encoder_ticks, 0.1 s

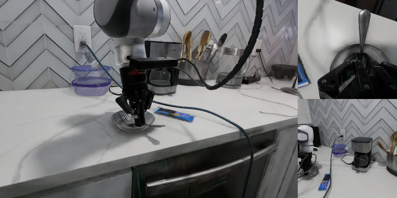R joints -8 5 18 -126 -2 116 0, 463 76 28, -27 -5 -96, -18 98 0, 6. Camera 49 325 262, 79 -53 -32, -54 -84 6
1960,2100,2248,618,2028,3362,2046,6

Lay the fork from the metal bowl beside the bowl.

1961,2100,2248,625,2029,3349,2047,0
